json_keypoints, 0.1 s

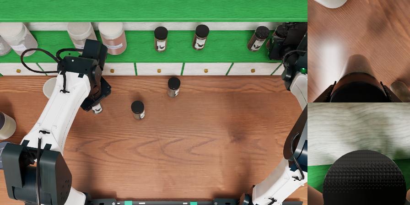R 545 -387 170, 89 0 -45, 0 -100 0, 42. L 330 224 152, 12 16 -98, 68 -73 -4, 44. Camera 31 32 906, 36 0 -93, 0 -100 0
{"right": {"points": [438.2, -386.8, 224.4, 545.2, -356.1, 169.7, 545.0, -418.6, 169.9]}, "left": {"points": [315.5, 204.7, 269.2, 351.4, 200.9, 150.3, 307.8, 247.9, 153.0]}}

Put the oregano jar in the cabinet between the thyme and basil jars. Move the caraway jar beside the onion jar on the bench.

{"right": {"points": [441.2, -389.1, 222.5, 548.8, -360.8, 168.8, 548.2, -419.4, 168.8]}, "left": {"points": [338.5, 180.2, 262.0, 374.1, 191.1, 145.0, 331.1, 219.6, 146.0]}}
